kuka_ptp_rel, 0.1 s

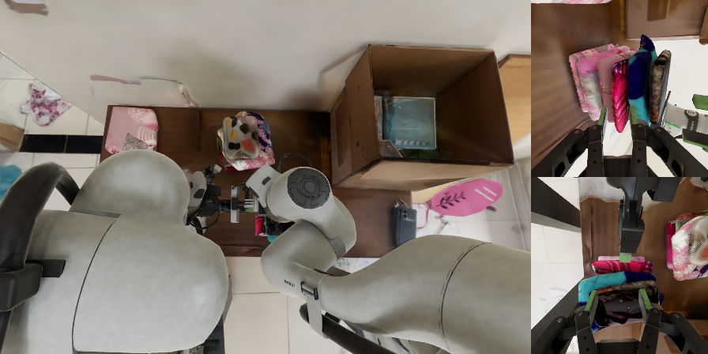R joints 32 4 14 -152 15 161 -54, 307 19 258, -1 14 -99, 100 -4 -1, 66. L joints -35 33 24 -145 -94 111 86, 325 78 163, -11 -83 -55, -8 -54 84, 38. Camera 241 63 1016, 21 -6 -98, -8 -100 4

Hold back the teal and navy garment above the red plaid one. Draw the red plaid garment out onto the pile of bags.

R: PTP_REL {A1 -0.39, A2 1.64, A3 0.90, A4 0.37, A5 2.01, A6 1.58, A7 -1.74}
L: PTP_REL {A1 -0.06, A2 0.08, A3 -0.41, A4 0.01, A5 -0.52, A6 0.19, A7 -0.01}
L: GRIP(38.3)
